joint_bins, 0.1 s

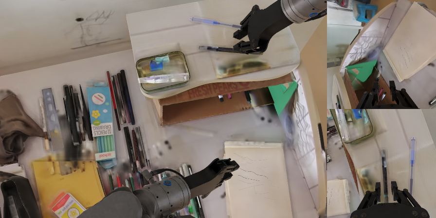R joints 71 35 -76 -67 21 34 65, 529 -101 209, 8 47 -88, 99 -16 0, 20. L joints -16 43 65 -118 45 5 -29, 292 -62 128, 32 -76 -56, -43 41 -80, 21. Camera 150 80 905, 34 -3 -94, -8 -100 0

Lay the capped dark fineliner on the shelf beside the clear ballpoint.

133 130 128 126 128 131 132 75 128 128 128 128 128 128 128 75
